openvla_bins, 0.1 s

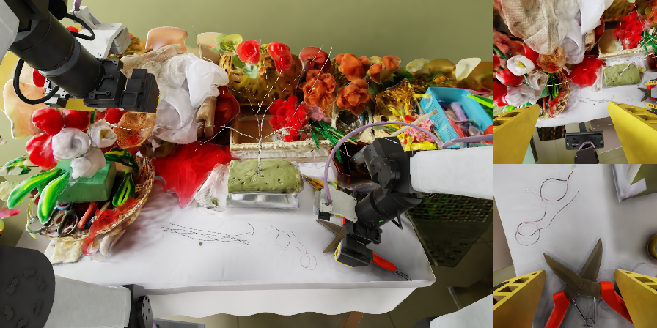R 199 148 606, -34 57 75, 22 -72 65, 94. L -205 -94 456, 10 24 96, 99 7 -12, 94. Camera 568, -4 -67 -74

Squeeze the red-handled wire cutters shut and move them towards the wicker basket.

131 131 125 126 127 122 255 128 128 128 128 128 128 255
